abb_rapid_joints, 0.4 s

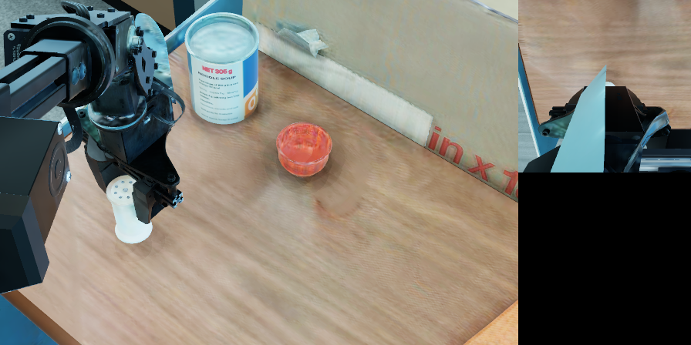R joints 34 9 25 0 55 35, 247 166 68, 2 1 -100, 0 -100 -1, 28. Camera 9 -161 596, 47 40 -79, 64 -76 0
MoveAbsJ [34.3,8.6,24.8,-0.1,54.6,34.6], vmax, fine, tool0;
g_MoveTo 27.7;

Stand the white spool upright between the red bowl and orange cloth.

MoveAbsJ [34.3,7.1,25.5,0.0,55.3,34.4], vmax, fine, tool0;
g_MoveTo 15.3;
